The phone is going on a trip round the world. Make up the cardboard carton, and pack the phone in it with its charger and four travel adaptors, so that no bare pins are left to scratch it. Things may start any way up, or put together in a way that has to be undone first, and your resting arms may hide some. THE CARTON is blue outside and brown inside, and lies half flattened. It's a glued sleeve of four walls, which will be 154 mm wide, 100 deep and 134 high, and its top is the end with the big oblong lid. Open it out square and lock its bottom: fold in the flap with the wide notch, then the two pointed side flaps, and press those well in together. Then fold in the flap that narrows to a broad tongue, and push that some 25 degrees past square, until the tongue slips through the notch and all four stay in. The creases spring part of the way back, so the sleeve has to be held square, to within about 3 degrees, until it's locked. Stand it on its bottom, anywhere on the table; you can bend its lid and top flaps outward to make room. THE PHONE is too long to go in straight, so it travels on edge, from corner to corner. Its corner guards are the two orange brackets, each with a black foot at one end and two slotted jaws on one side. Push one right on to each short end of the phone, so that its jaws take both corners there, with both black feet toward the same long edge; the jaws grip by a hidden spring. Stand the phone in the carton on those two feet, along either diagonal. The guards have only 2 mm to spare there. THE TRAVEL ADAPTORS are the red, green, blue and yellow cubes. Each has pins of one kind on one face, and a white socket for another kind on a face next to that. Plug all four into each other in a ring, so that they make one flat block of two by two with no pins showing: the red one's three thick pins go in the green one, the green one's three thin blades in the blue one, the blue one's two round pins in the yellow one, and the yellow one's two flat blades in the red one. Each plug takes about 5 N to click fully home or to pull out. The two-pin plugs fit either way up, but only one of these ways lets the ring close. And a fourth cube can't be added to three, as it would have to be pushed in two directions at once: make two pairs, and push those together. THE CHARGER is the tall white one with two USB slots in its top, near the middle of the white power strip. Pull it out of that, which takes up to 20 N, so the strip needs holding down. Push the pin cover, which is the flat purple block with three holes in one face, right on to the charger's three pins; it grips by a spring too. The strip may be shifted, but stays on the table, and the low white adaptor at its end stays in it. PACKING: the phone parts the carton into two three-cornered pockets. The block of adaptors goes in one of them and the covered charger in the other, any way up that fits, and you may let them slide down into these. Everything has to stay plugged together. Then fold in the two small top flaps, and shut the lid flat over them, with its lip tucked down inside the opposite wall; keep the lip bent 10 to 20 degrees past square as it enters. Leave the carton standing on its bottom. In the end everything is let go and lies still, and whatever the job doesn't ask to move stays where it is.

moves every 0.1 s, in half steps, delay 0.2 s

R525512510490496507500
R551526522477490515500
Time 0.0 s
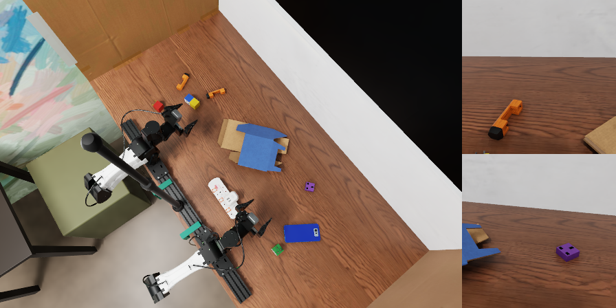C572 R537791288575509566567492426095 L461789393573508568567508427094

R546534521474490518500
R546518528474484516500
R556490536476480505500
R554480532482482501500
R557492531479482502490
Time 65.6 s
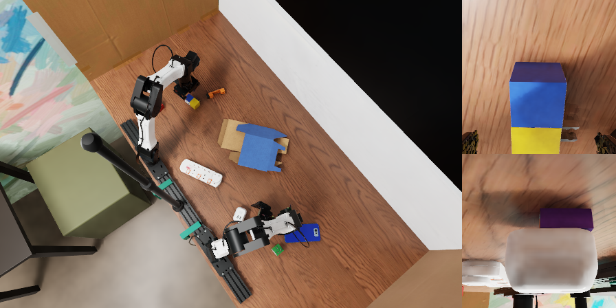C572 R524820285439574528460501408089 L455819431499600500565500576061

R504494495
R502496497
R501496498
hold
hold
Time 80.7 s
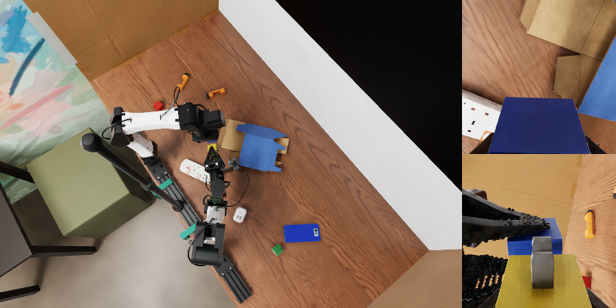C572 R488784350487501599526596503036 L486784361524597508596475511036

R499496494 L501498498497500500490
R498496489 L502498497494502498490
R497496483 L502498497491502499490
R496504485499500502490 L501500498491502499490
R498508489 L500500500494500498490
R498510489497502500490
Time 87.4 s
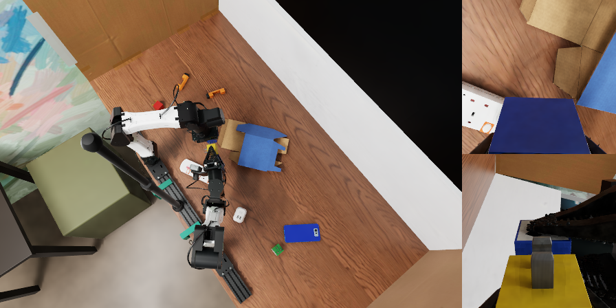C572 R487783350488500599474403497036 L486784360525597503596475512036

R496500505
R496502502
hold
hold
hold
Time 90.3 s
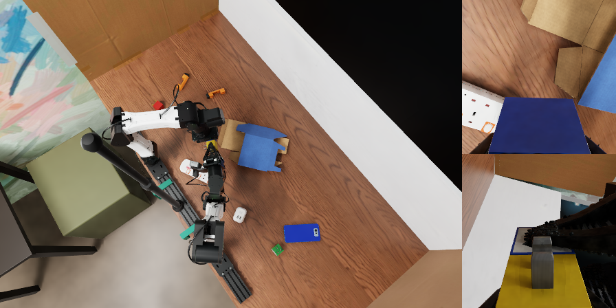C572 R487783353488500599474403497036 L486784360525597503596475511036

hold
hold
R500500500500502500526
R500500500500502500526
R500500500500502500522
hold
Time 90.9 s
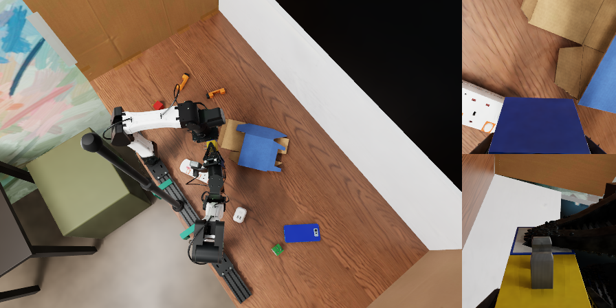C572 R487783353488500599474403497039 L486784360524597503596476511036

hold
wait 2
R502502487
R502502477
R502504470
R502506467
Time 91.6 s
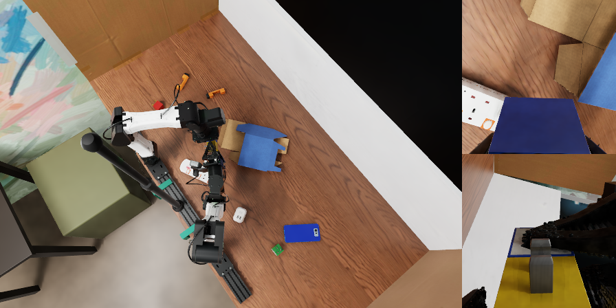C572 R487782353488499599474403496061 L486784359524597502596476511036

R501510468
R502512470
R502514470
R505518469
R503518475494498501500
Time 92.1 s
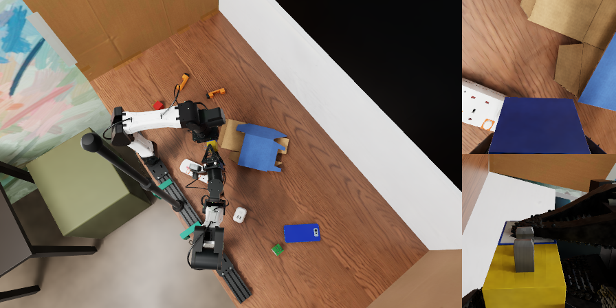C572 R487780350488497599474404494061 L486784359524597502596476511036

R502518480494498501500
R501520486493498500500
R499520484493498500500
R501518486494498501500
R501516486
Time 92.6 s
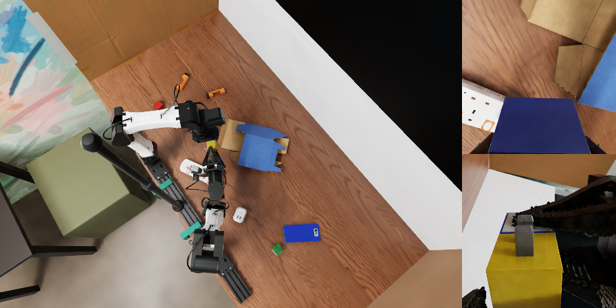C572 R488780348489497599474404494061 L486784360524597502596476511036

R500514490
R497508493
R498504496
hold
hold
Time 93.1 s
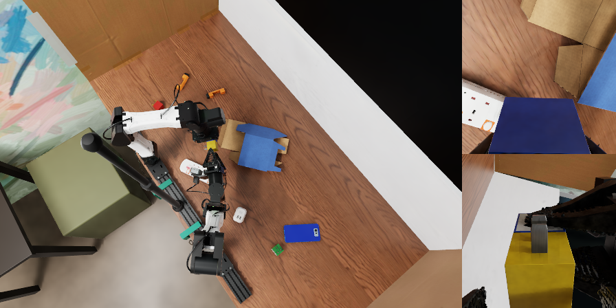C572 R488782346489499599474404496061 L486784360524597502596476511036

R506502472499502502500 L495510511500510500490
R510504445498504503500 L490520520502522501490
R521502436497514515500 L482534531504538505490
R528502444497522528500 L473550537504548508490
R540508452494532535500 L470556538505556511490
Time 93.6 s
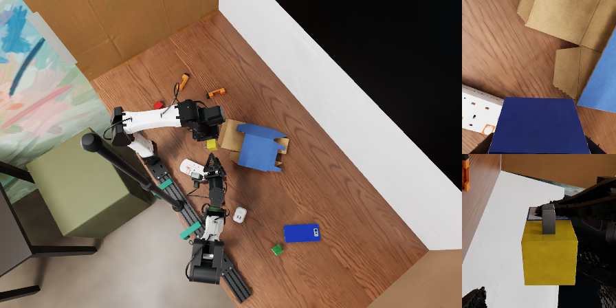C572 R489784341490501599474403499061 L487784361525597503596475509036

R551512453493540540500 L470556535503562510490
R554508453495542541500 L473556534503564510490
R557506452495544541500 L473562534502566511490
R558506451497546542500 L473566534501566513490
R559506449498546540500 L470570535502566514490
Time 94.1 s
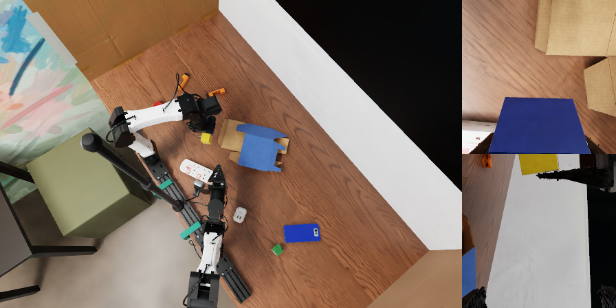C572 R494786330505507600492401508061 L482791371521598501596479481036

R559506449498546540500 L470568535501566513490
R556506449498546540500 L470566535501566513490
R558498451501546540500 L470566535501566513490
R557488452505548538500 L468566534501566513490
R556472454509546539500 L468566534501564513490
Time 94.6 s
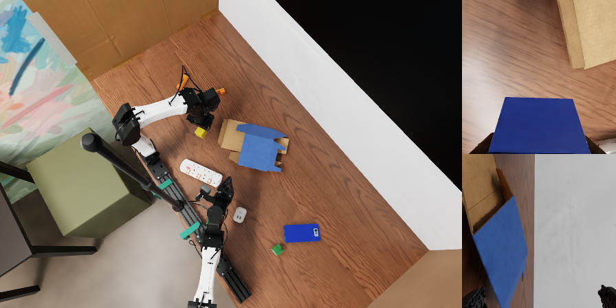C572 R504793317529523593522404517061 L478801382514599499582487444036

R556468454510546537500 L467566535501564513490
R554468453510546537500 L464568536499564514490
R550472455509544536500 L461568536501564516490
R547474455509542536500 L461568536501562516490
R545476456509540536500 L460566535501562516490
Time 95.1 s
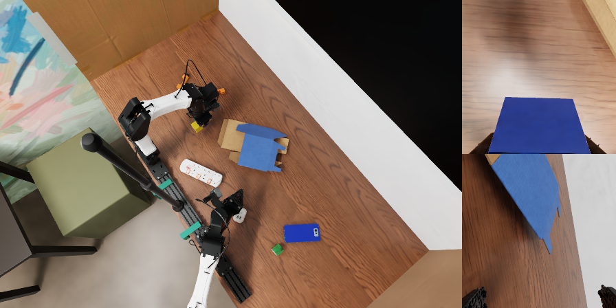C572 R514798305547539579549414513061 L474810391509600498558493419036

R541478458507538535500 L459566537501562516490
R537480463507534535500 L459566537501562516490
R536486464505532534500 L462570525498552513490
R534492463504532535500 L466574513496542512490
R533492465503530534500 L471572496495528511490
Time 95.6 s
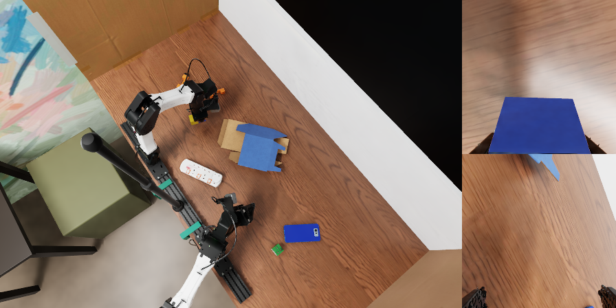C572 R525800293559554560569428497061 L470819401503600501527500404036

R533492467503528534500 L474568488493518510490
R535492469503528534500 L476554485491510509490
R536494467501528533500 L479544485493504507490
R538494468501528533500 L480532483493502507490
R541496468500528530500 L480528483493502507490
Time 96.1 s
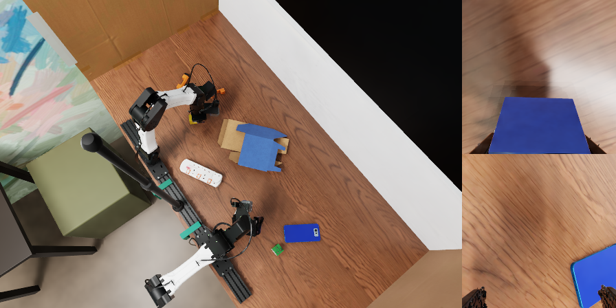C572 R533804281557571541582446480061 L469828403501600502512502401036

R542498466500528530500 L480526483491502506490
R543498465499530529500 L480526483491502506490
R544498463497530528500 L480526483491502506527
R548500461497530528500 L480526483491500506527
R549502459497532528500 L482520487494500505522
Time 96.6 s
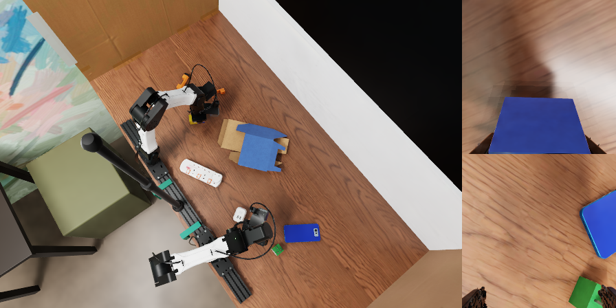C572 R539808270544586525586467461061 L469829403501600502511502401037

R551504458496532529500 L489512492
R551506458494534528500 L495506496
R552510456493534527500
R551514453491536526500
R552516449490538527500
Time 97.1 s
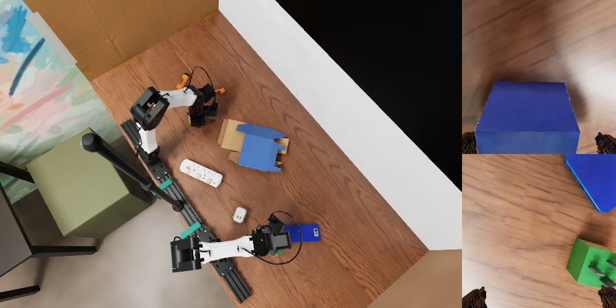C572 R546812261525596513581487443061 L467832402498600499511500401061

R550524452489538529500 L500470500
R548530454487538528500 L499440502
R535520469490526517500 L505442506
R528514478492520511500 L518428523511494488500
R525508483493516507500 L514420522513490489500
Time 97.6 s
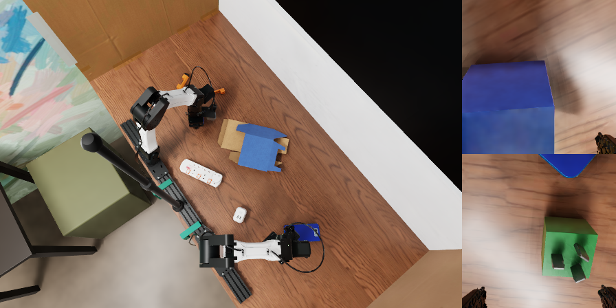C572 R553818252505600504567500426061 L464830399494600495511496401061

R525508486494512505500 L502428524515474489500
R517504490495506504500 L494444528522460486500
R517498493 L483458527523450489500
R517496493 L473468520520446492500
R519498494 L468476517519444494500
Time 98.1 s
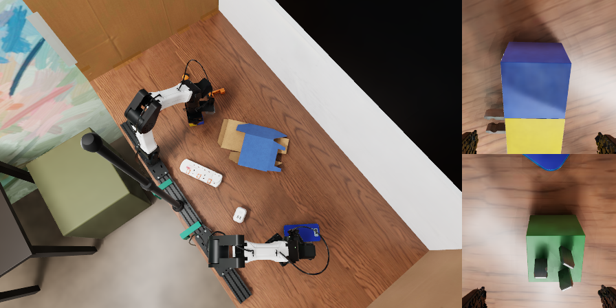C572 R554821250499600502561502421061 L463821402498600500522500403061

R516500495 L468478517521442495500
R512500497 L468476517521440495500
R507500497 L467476518522440494500
R506498499 L466476520522440494500
L466476520522440494500
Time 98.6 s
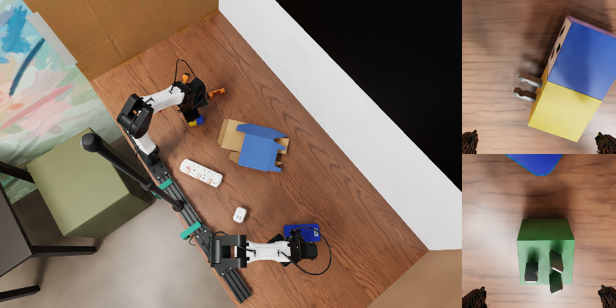C572 R556820250499600501561501421061 L457820404498600509552509415061

L466478520522440494500
L464478519521440495500
L464478519521440495500
L463478520522442494500
L463478520524442495500
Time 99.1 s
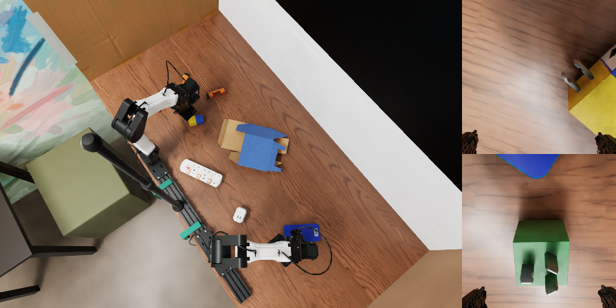C572 R557820250500600500561500421061 L451819407495598517576515437061

L461478519524440495500
L463480520524440495500
L461480519524440495500
L461480519524440495500
L460480521524440495500
